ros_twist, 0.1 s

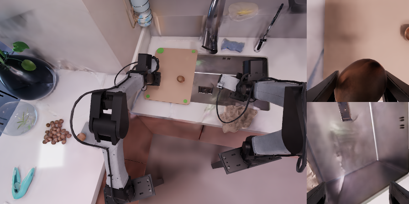R 293 -343 355, 48 -14 -87, 68 -56 47, 66. L 487 8 347, 45 -24 -86, -46 -89 1, 46. Camera 3 -1 1080, 43 6 -90, -25 -95 -19

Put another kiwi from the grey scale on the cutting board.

right_twist: {linear: {x: 0.000, y: 0.000, z: 0.000}, angular: {x: 0.00, y: 0.00, z: 0.00}}
right_gripper: {position: 0.066}
left_twist: {linear: {x: 0.031, y: -0.086, z: -0.097}, angular: {x: 0.03, y: 0.01, z: -0.05}}
left_gripper: {position: 0.040}
